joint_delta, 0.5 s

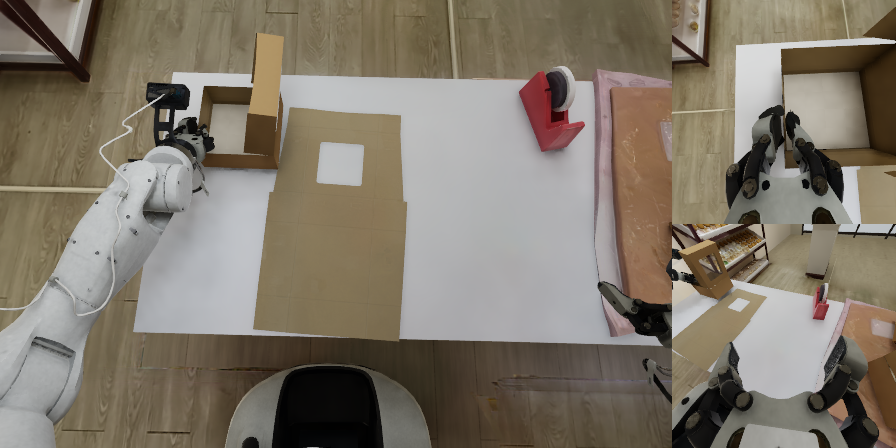R joints -111 -62 148 -119 -17 -43 54, 348 -451 270, 90 35 -26, 36 -93 -3, 120. L joints 36 -60 -38 -65 34 21 -33, 662 260 81, 76 -3 -64, -4 -100 0, 2. Camera 231 -21 881, 28 0 -96, 0 -100 0

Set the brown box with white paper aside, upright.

L442380457722532520544498
